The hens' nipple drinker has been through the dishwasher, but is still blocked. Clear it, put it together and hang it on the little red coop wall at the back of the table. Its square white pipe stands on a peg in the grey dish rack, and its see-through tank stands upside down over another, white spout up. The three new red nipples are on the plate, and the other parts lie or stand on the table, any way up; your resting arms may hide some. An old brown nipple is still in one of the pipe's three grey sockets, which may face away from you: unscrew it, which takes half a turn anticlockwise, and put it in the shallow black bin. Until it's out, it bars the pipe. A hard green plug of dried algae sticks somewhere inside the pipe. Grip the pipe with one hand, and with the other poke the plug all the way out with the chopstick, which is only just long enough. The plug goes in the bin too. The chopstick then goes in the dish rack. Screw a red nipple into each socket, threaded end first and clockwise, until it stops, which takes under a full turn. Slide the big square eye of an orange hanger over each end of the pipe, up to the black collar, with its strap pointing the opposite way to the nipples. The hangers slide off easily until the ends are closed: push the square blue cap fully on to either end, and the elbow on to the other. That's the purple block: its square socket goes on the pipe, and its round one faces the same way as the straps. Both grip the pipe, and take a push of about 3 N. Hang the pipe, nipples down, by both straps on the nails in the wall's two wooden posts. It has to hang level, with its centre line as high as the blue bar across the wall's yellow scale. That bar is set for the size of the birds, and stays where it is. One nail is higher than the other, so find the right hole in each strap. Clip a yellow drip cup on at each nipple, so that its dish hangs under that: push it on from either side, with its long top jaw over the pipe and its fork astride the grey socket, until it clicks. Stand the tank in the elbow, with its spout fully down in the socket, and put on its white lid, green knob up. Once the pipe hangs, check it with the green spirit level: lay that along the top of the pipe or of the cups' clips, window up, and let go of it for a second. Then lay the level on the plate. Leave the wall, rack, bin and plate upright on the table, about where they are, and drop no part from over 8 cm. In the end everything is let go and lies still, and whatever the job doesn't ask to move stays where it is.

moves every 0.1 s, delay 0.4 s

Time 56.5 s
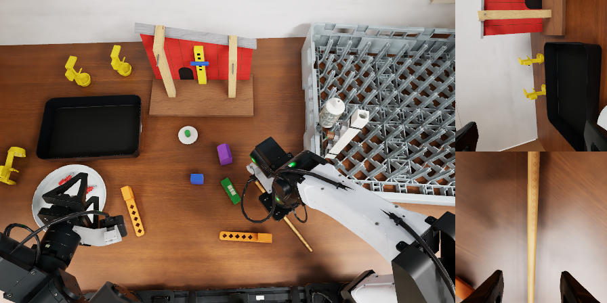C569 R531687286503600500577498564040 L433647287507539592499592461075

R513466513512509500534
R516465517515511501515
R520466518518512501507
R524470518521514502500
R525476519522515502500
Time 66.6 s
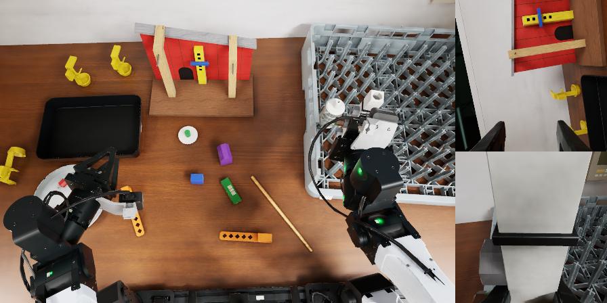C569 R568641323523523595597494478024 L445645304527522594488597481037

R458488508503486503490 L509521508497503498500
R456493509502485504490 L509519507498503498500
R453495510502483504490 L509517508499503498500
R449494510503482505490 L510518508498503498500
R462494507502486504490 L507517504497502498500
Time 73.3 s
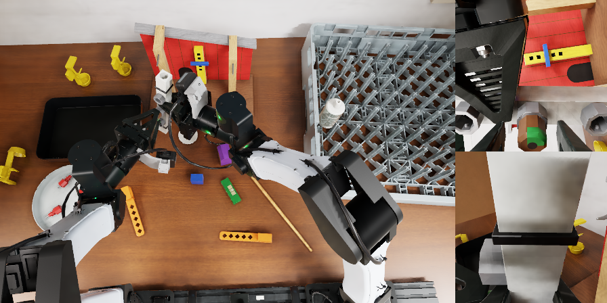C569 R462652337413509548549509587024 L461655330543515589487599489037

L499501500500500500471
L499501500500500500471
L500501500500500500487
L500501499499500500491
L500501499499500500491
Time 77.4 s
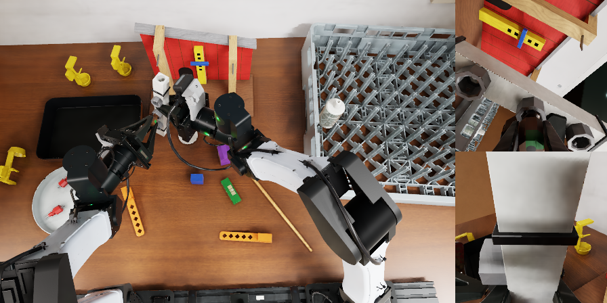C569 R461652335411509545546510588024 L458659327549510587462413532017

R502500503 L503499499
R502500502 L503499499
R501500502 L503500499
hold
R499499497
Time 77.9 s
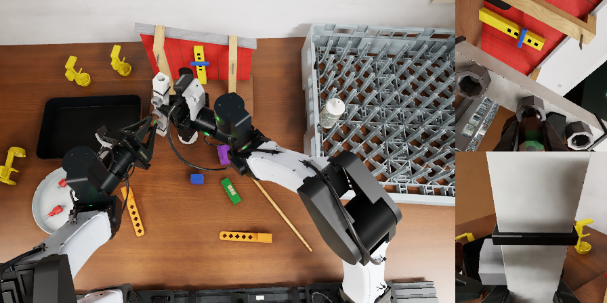C569 R461652335412509546547510588024 L457659326549510587462413532017

R498499497 L498501501
R498499497 L499501501
R499499497
R499499497
R499499498 L499501501
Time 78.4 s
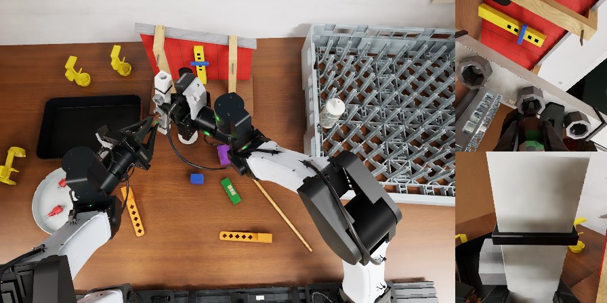C569 R462652337413510549550510586024 L458659326551510586463413532017

R499499497
R499499497 L499501501
R499499498 L498501501
R499499498 L495500495
R499499498 L491500489
L485499488497499502490
L479499490495498504490
R501499502 L469501502493496508490
R501499502 L462498515492494512490
R501499502 L458497526493493515490
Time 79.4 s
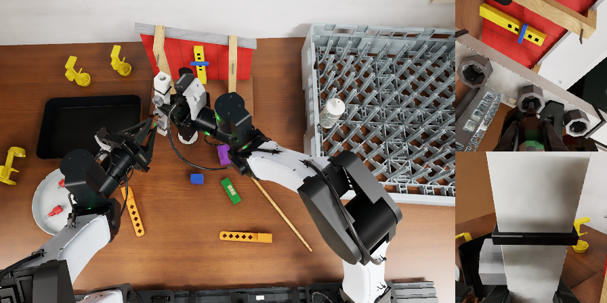C569 R461652336412510546547510588024 L457659323551511585463413534017

R501499502 L456497530494493517490
R501499502 L461504527494493516490
R501499502 L460514525492493515490
L459520525491492515490
L458524525491492515490
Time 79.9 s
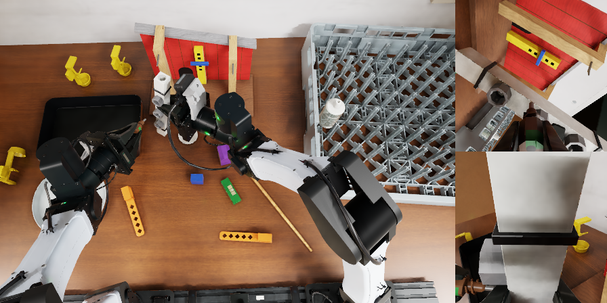C569 R461652336412510546547510587024 L446662325546531583469417547017

L459528523491492515490
L460531522491492515490
L462532519491492513490
L468531515493493511490
L473528511495493509490
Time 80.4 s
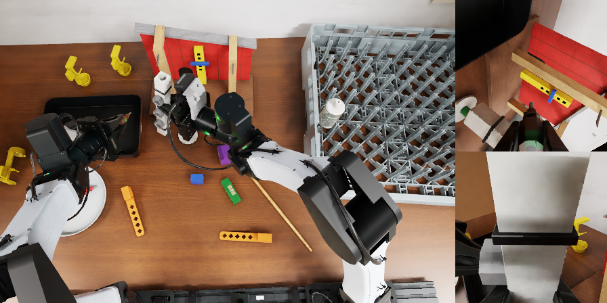C569 R461652336412510547548510587024 L435670332537547580479420557017

L477524509496494507490
L479519508497495506490
L481514507498495505490
L482511507499495505490
L484511506499495504490
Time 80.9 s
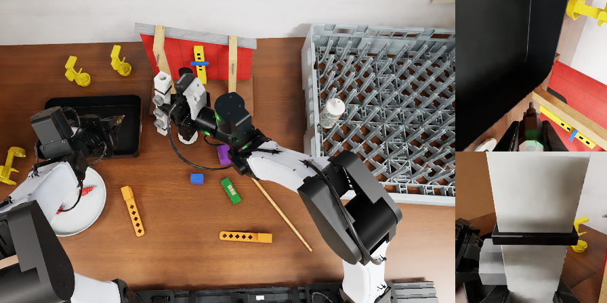C569 R461652336412510547548510587024 L428682336529557577484424563017

L485514504498496503490
L487516503498496502490
L487516502498496502490
L488516501497496502490
L489516499496496502490
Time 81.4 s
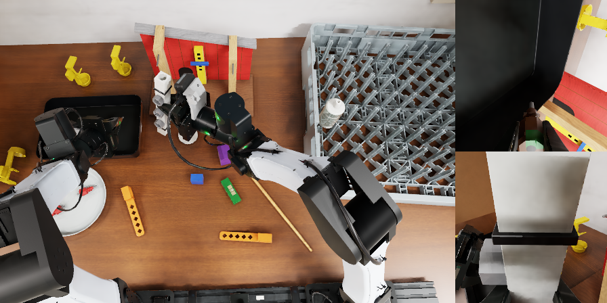C569 R461652336412510547548510587024 L426685337527558577486423563017

L489514499497496502490
L489511499497496502490
L489512498496496502490
L489512497496496501490
L489512497496496501490
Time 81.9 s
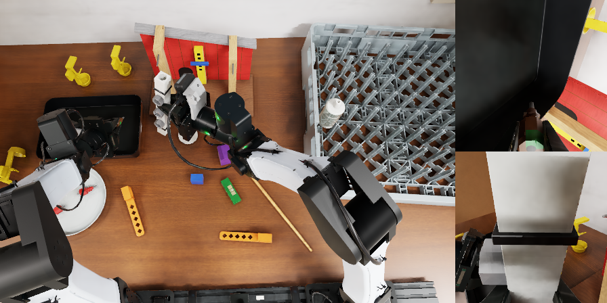C569 R461652336412510547548510587024 L426687338527557578486423562017

L491510498497496501490
L494506499498497501490
L497503499
L498501500
hold
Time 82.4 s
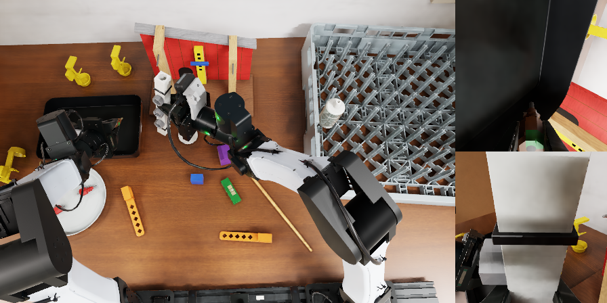C569 R461652336412510547548510587024 L424689338524559577485424563017

hold
hold
hold
R508497501502501499490 L501500500500500500524
R516496502503502499490 L501500500500500500524
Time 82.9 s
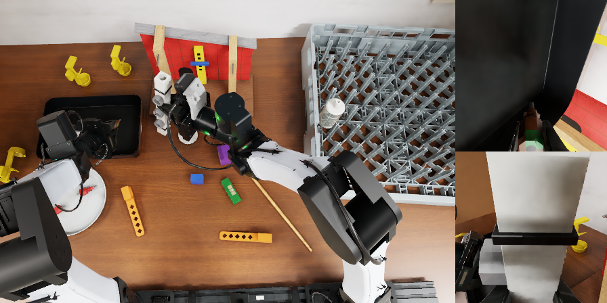C569 R461652336412510547548510587024 L423690338523560577485424563017

R525493501505502498490 L500498500500500500516
R534495501505503496490 L500497501
R537500501505503494490 L500489501
R536502498505502494490 L500480502
R535504497505501493490 L499463505503500501500
R535505496505501493490 L497445509506500502500
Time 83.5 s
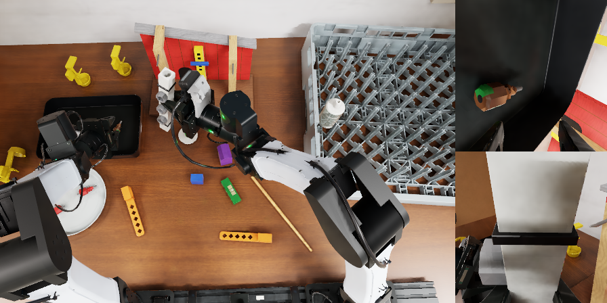C569 R467648338414507550551507586024 L423690337523560576485425564040

R535504496505501493490 L498432512509502504500
R535505496504501493490 L501431511510504504500
R535506495504500493490 L507443508511509506500
R535507495504500493490 L513453505512514508500
R534508495504500492490 L520467501513520509500
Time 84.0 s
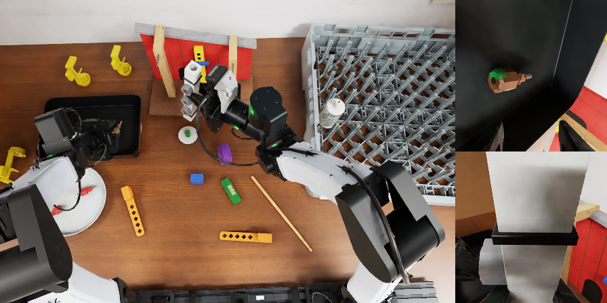C569 R481643339417506556556497583024 L424684335525565572483429569040

R533508495504500492490 L524474500513524511500
R533508494504500493490 L528479498514527512500
R533507494504500493490 L530482496514528512500
R533508494503500493490 L531485494514529512500
R533508495503500493490 L533487491513530512500
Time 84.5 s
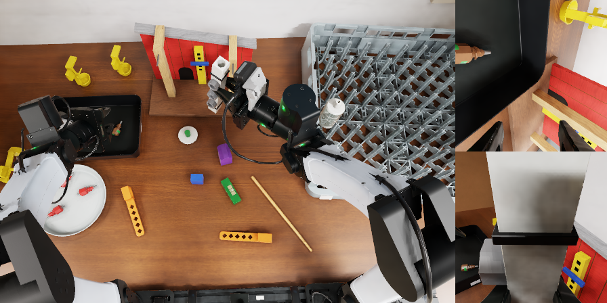C569 R496639340420506560559487580024 L426674336530561573497424565040

R532509495503500493490 L534489491513530512500
R532510495502500493490 L534488491514530512500
R531510494502500493490 L534488492514530511500
R532509494503500494490 L534489492514530511500
R531509494503500494490 L533488493515530511500
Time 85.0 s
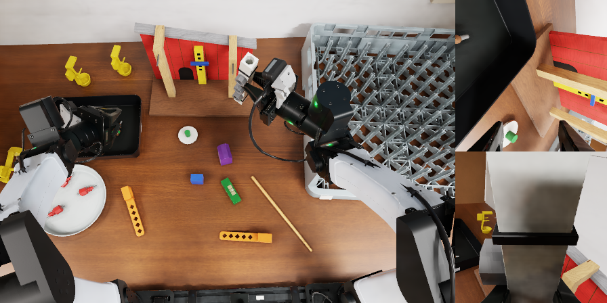C569 R510635341423504563561477576024 L433673334543559568525419554040

R531510494502500494490 L532488495515530511500
R531509494502499494490 L530487497516530511500
R531509494502499494490 L530487500516530511500
R530510495502499494490 L529490499516530511500
R529510496502499494490 L529491499516530511500
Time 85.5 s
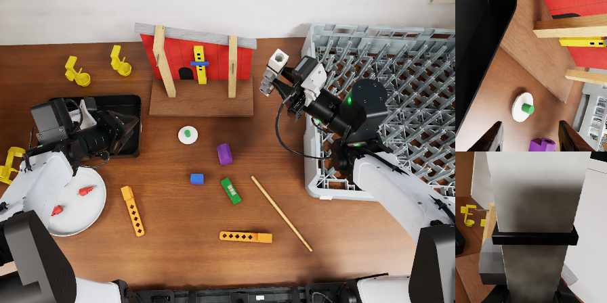C569 R524631342426503567563468571024 L442674330557560557549420536040

R528512500502499494490 L529491498517529511500
R527512504502500495490 L529490499517529510500
R525514509503500495490 L528490498516529510500
R524516515503500495490 L527491499516529510500
R525519521503500495490 L527492499516529510500
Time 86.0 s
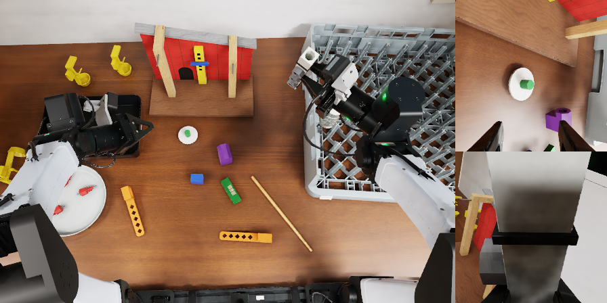C569 R538629343429502570564460566024 L451674328565563543566425509040

R526522524502500495490 L527493499516529510500
R526522524502500496490 L526494498516529510500
R525521523502500496490 L525495498516528510500
R525522523501500496490 L525495498516528510500
R526522523502500496490 L525495498515528510500
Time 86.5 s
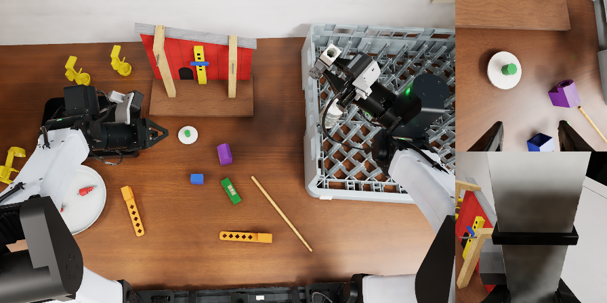C569 R549629348431500573563451560024 L461674326569567527572434479040

R527522523502501496490 L525496498515528510500
R527523523502501496490 L524496499515528510500
R527524523501501496490 L524497498514527509500
R527524523502501496490 L524497498514527509500
R528524523502501496490 L524497497514527509500
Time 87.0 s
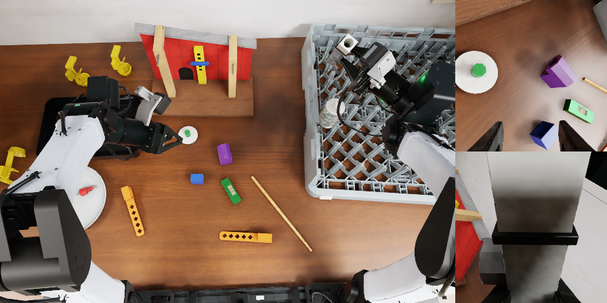C569 R560631358433497574562443554024 L470674324567573512567447448040

R528525524501501497490 L524497497513527509500
R528526524501501497490 L524498497513527509500
R528526523501502497490 L524498498513527509500
R529526523501502497490 L524498497513527509500
R529526523501502497490 L524498497512527509500
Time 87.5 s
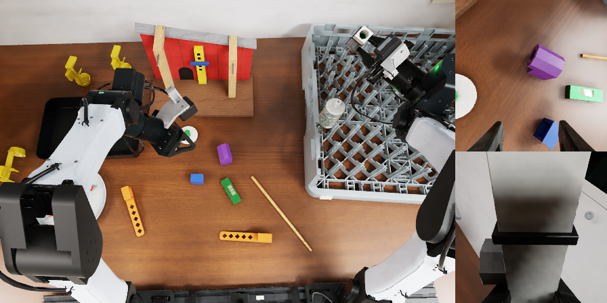C569 R570633367436495576561436547024 L478674321559581500553462424040

R530527523502502497490 L523499497512527509500
R530528523501502497490 L523499497512527509500
R529529523501502497490 L523499496511527509500
R529529523500502497490 L524498496511527509500
R530530524500502498490 L524500497511527507500
